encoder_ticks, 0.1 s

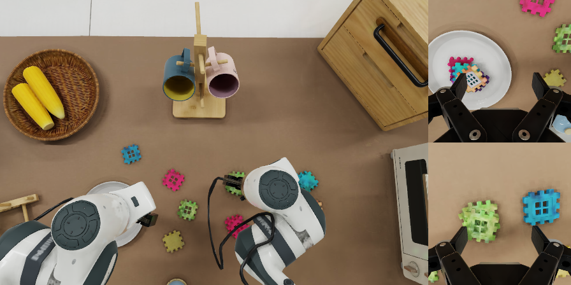R joints 12 14 17 -125 -5 139 49, 489 -99 43, 2 4 -100, -25 -97 -4, 87. L joints -13 -8 -12 -139 -2 131 -3, 433 213 116, -1 2 -100, -32 -95 -2, 87. Camera 487 4 911, 15 -1 -99, -2 -100 1
2190,2202,2237,628,1993,3631,2606,87,1902,1954,1910,468,2023,3536,2012,87

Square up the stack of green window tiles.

2216,2242,2230,675,1981,3603,2700,88,1902,1954,1910,468,2023,3536,2012,87
